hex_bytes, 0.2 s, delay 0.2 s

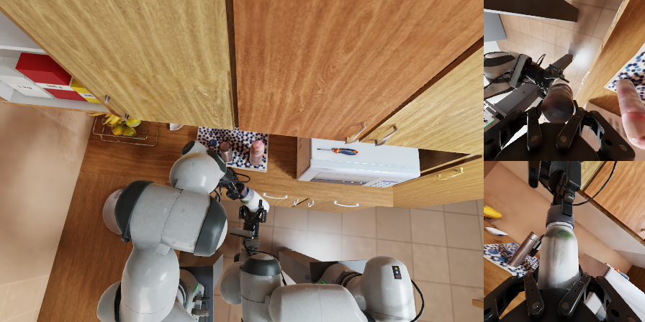R 58 1234 148, 9 -15 98, 79 -60 -16, 79. L -5 1144 176, 53 79 -32, -7 42 91, 68. Camera 1457, 0 96 26, 100 0 0

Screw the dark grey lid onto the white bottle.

7FD8057FF8008008009007FD8047F580980AB63AFB
